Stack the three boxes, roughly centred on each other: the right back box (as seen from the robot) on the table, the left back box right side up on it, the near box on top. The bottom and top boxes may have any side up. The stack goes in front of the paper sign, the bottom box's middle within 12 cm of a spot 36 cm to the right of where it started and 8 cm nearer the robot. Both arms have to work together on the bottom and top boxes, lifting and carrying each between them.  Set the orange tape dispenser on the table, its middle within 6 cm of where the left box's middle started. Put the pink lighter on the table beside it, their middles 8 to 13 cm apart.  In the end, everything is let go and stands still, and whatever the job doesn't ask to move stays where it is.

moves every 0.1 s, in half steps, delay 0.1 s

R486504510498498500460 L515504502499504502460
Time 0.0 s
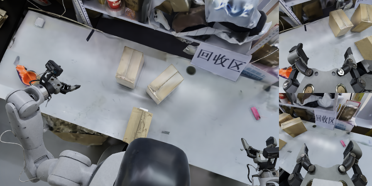C577 R635731259492526596600498508121e579754164 L419731323551558563578501437121e390736219

R473506517496498499460 L533508506499508502460
R457510527494496500460e499490473 L552510510497512503460e468464504
R448510532492496500460e504486466 L563512511495514505460e456450507
R442520531487494499460 L564522507494516510460
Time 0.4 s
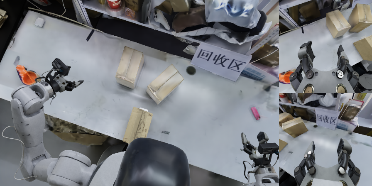C577 R629732263491529595600499509070e578754163 L427732325554559560574501433070e387732221

R443516535489492499460 L566520508496518507460
R443516535491492498460 L566514510497518505460e473462534
R443512535491494498468e506494492 L565514511497516503468e474458537
R443514535492494500485e510494491 L562520509495516505484
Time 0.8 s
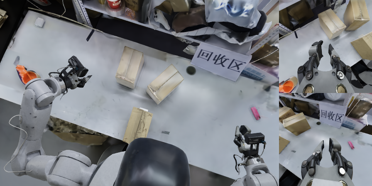C577 R618736270488537592599499513008e578754161 L440735327558563551565502424009e382725227

R440518534491492498500 L563518511495514505500
R443518535491494498500 L563516513497514505500
R443514535491494498500 L563514513497516505500
R443514535491494498500 L563516513497516505500
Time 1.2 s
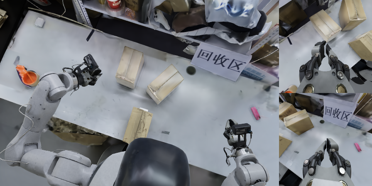C577 R607740277485543589599499517000e580753162 L453739329561566543556501417000e379718237

R443514535491494498500e521496509 L563514513499516504500
R443516535493494498500e525494510 L561516513499516502500
R445518535493492496500 L562514515497514503500
R443518535491492498500 L564514515499514502500
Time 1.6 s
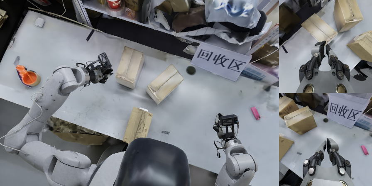C577 R596744284484549586598499520000e583753165 L466743331564569534547501412000e381714248

R445518535491494498500 L567512514500516502500
R445518535491494498500 L567514512498516500500
R445520535491494498500e526496530 L566514514498514500500
R445520535493494498500e528494530 L566516514498514500500
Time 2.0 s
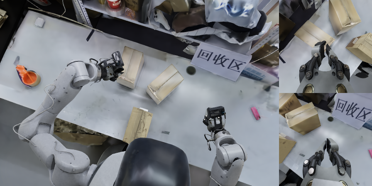C577 R585749291481555581597499523000e585754172 L479746334566570526537500407000e391720259

R446522532493494498500 L565516512500514500500
R447522534491494498500 L564518515500514500500
R445522535491494498500 L563520513498514500500
R445520537493494498500e512498548 L563522513498512500500
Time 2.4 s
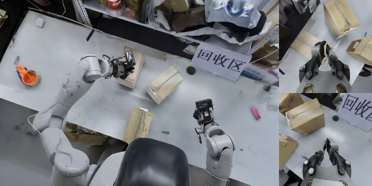C577 R575754298480560577596499526000e589754179 L492750337568571519527500404000e402725267

R445522535491494498500e514494548 L563522513500512500500
R449524534491494496500 L563524513500512500500
R449524534493494498500 L563524513500512500500
R468512520 L537514507500508500500
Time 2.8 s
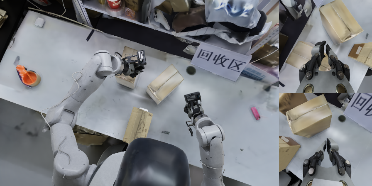C577 R564759304478565572595499530000e590753189 L505756340569571513518500402000e413727273

R471512518496496499500e509494527 L533512506500506500500
R470516522493498498500e510492532 L536516512500506500500e525490518
R470514522495496497500 L541516506500508498500e525490518
R483506513 L518510506
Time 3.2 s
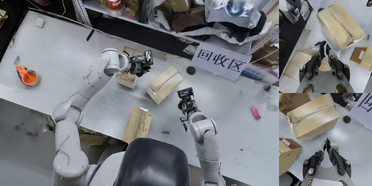C577 R558762308477568569595499532000e589753195 L512759341570571509513500401000e420727276

R484506510 L516508504
R484508510498500499500 L518510506500504500500
R482508511e513490519 L521510503
R486506510498498500500e518486516 L516506504
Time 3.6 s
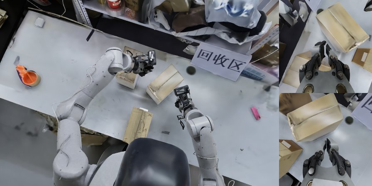C577 R554764310477569568595499533000e588753198 L516761342570571507510500400000e423726278

R494506508 L513504503502502500500e502488508
R494504508 L511504501e499486511
R491502506498500500500 L505506503
R491502506e512490514 L507506504500502500500
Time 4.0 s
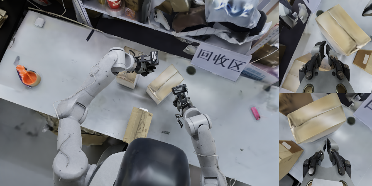C577 R552765312477570567594499533000e590752200 L519762342570571507509501400000e425725279

R491502506498498499500e516488513 L509506504
R497504505 L507504502
hold
Le497490505
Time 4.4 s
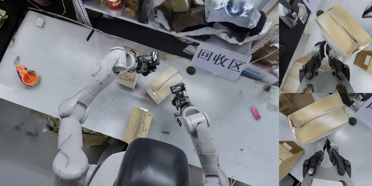C577 R551766313476571566594499534000e592750202 L520763343571571506508501400000e426725280

Le497490505
hold
hold
hold
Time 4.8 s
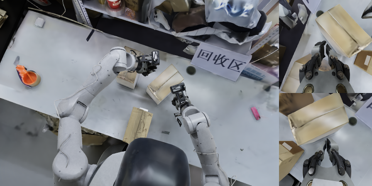C577 R551766313476571566594499534000e592750202 L520763343571571506508501400000e425724280

hold
hold
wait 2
R500522502 L507522494
R499544504 L514544490
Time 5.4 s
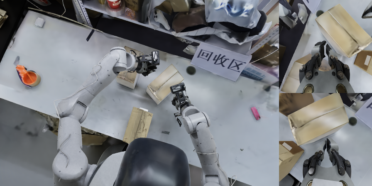C577 R551766313477571566594499534000e591750202 L520763343571570506508501400000e425724280

R493562504 L514562482
R489564507 L514562482
R485550508 L514548482
R484536508 L516534482
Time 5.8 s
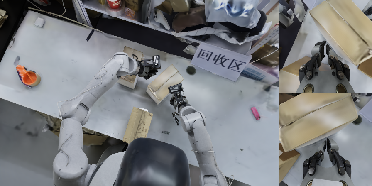C577 R550777315477571567594499534000e590752200 L522774341571571507508501400000e427727278

R484518510 L515516484e499496502
R488508509 L511508487e495492505
R492498510 L506502490
R492498508 L508498492
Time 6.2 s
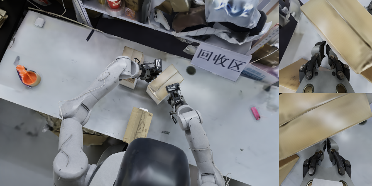C577 R548781317477571566594499534000e588753202 L525778338570571506508501400000e427728278

R492498508 L510500489
R489498507 L511500487
R489488507 L513488484
R489476507 L514478482
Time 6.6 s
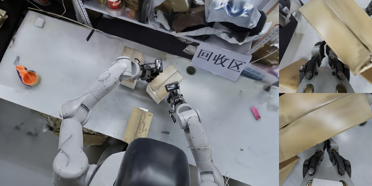C577 R547781318477572566594499534000e587752204 L525777338570571507510501400000e427727278

R489446507 L515448484e493482512
R489420505 L515426486e492474517
R489440507507498502500 L515446488501506498500
R489472507507498502500 L514480488500506498500
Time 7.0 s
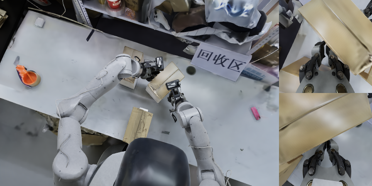C577 R547773318478573565594499533000e587751206 L525768338569572508510501401000e425725280

R488488503 L513498484
R488490503 L513498484
R490492502 L515498484
R490492502 L515500484
R490492502 L515500484
R490492502 L515498484
R490492502 L515498484
R490492502 L515498484
R490492502 L515498484
R490492502 L515498484
R490492502 L515498484
R503492497 L527498477
R516492492503496503500 L538498472500502498500
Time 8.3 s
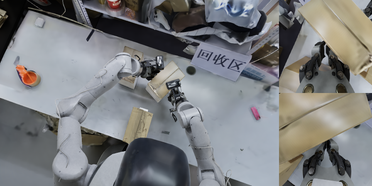C577 R547771318478572566594499533000e588751206 L525767338569572507510501400000e425724280

R535490485 L557496463
R547490480502496501500 L567496456499502496500
R554490478502494501500 L575496452
R558492475 L576496450500502498500
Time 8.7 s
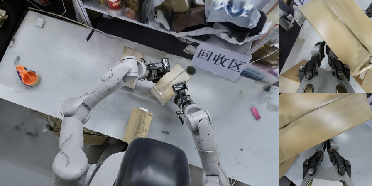C577 R556771315476572565593499536000e593750201 L534767335569571510513501401000e430726280

R560492475504496501500 L578494449
R558492475 L578494449499504496500
R558492475502496500500 L578494451
R558494475 L577496452500502498500
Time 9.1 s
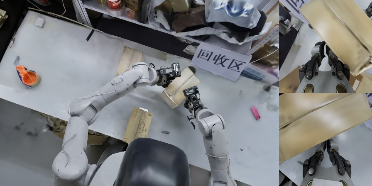C577 R569770309474572565593499538000e600747193 L546767329569571511515501401000e438727280

R558494475502494501500 L577496452e557516488
R556496476502494501500 L576496450498502499500e558516485
R558496475 L578498449
R556496476503496503500 L576498450499502496500
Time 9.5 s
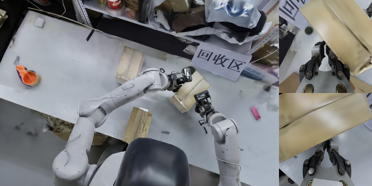C577 R582770304473572564592499540000e606742186 L559767323568572513517501402000e448729278

R556498476503494503500 L576498450
R556498476502494501500 L576498450499502496500
R556500476 L576500450499500496500
R556500476502496501500 L576500450
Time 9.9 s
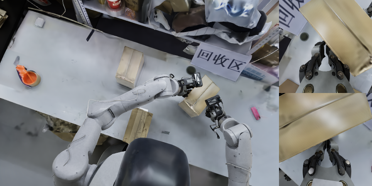C577 R596771298471572563590499543000e610737179 L572768317568571515520501402000e458729276

R554504476503494503500 L576502450498502499500
R554506476503494503500 L575504452500500498500
R550512477500494502500 L571508453
R545516480500494502500e502496491 L567514454499500496500
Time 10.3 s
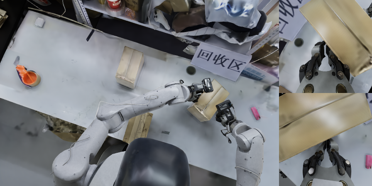C577 R609773293469572562589498546000e613733175 L584770311568572517523502403000e468728273

R528518489e497504495 L550518463
R511520495 L533520469
R496518499503498505500 L521518476
R490514502503498503500 L515514480
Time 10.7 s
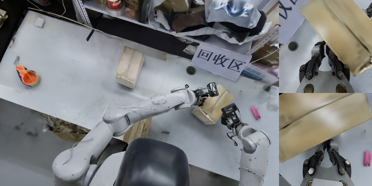C577 R616778290469573561588499547000e613733174 L591775308568571518524501403000e475727270

R486510503 L512510483
R486508503 L510508481
R497502495503496503500e510484491 L499502490
R509500485e515476486 L489500497
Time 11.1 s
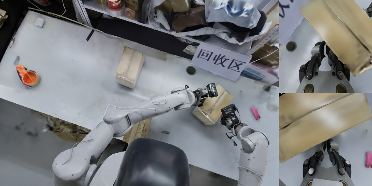C577 R616780290468572562588498547000e612734173 L591778308568571518524501403000e475728269

R519494479 L481492507
R529488476 L475484517e474494521
R526466481 L479462516e477490522
R519448485 L485444512
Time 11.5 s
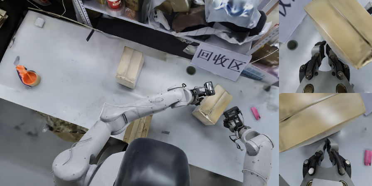C577 R619778287466571562588500548000e615729171 L587776309569571516523500403000e471728272

R513432493e527448485 L495428505
R507428496e526446489 L499424502
R505458497 L502452501
R503488497 L502482501
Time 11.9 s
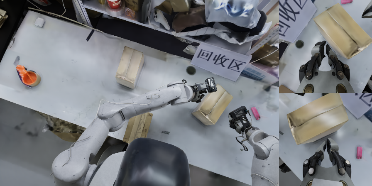C577 R621766285467571562588499548000e619721168 L586763311569571516523501403000e469725275

R499502496
hold
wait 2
R490476502500498502500 L484502504
R479452507 L467502508500498498500
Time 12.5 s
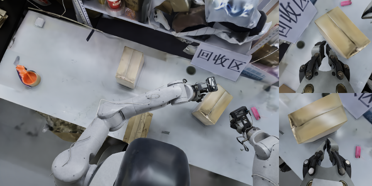C577 R621765285466571562588500548000e620720168 L586762311569570516522501403000e468725275

R467444517502496500500 L450504515
R454448522502494500500 L442504517499496496500
R465468517 L460502512
R464478519500496500500 L458500513
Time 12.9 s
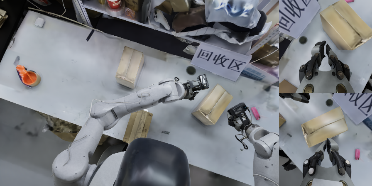C577 R614755288464571561587501550000e622717170 L576763314570569518525500403000e459728276

R451480525499496502500 L446494516499498496500
R438478530500494502500 L432496525499494496500
R438482532502494501500 L433494521
R437488535502494501500 L435490521500496498500
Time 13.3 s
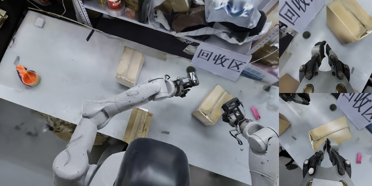C577 R604752293462571559585502552000e622719176 L564762317571568519527499404000e449731276

R437492535502494501500 L436488522501496496500e450516488
R434494533503494503500 L435488521501496498500e451516486
R434498533 L435488521500494498500
R434500533500496502500 L437484522
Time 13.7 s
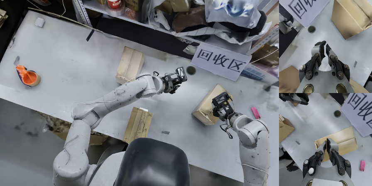C577 R592751299460570559584502554000e619725184 L551760322571567521529499404000e438733275

R432500534500494502500 L436486522500496498500
R435502535 L436484524500494498500
R435504535500496502500 L436484522501496498500
R434504533500494502500 L436482524501496498500
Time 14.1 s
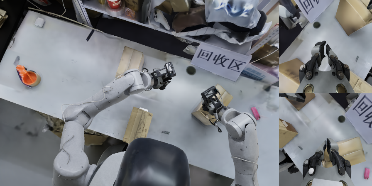C577 R580753305459571558583503556000e616731193 L538756326572566523532498405000e428733274

R434504533502494501500 L436482524
R436508533 L438482524501496498500
R436508533500496502500 L436482524e463498485
R436508533 L436482524500496498500e465498484
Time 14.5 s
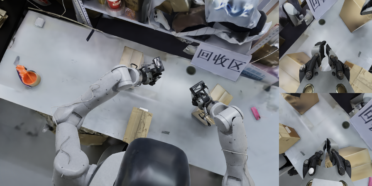C577 R568755312457570557581503558000e610735202 L525753331572565525534498406000e418731272

R437508535500496502500 L437482526500494498500
R436510533500494502500 L437484526502494500500
R437508535500494502500 L438484524
R437508535 L438484524501496498500
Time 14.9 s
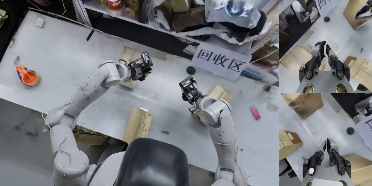C577 R556757319455570556580503560000e604738210 L512749336572564527537498407000e411729270

R437508535503496503500e473502540 L435486529501494498500
R436508533503494503500e472500538 L435490527
R438510534 L435490529502494500500
R437508535502496500500 L436492531502494500500e475494484
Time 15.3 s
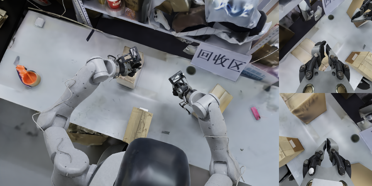C577 R544760325453569555578504562000e598739218 L499746341572563529539498408000e403726267

R435506535502494501500 L435496529501494498500e480496485
R437506535502496501500 L434502531501494498500
R438508534504496501500 L434506531501494498500
R437506535504494501500 L436512533501494498500
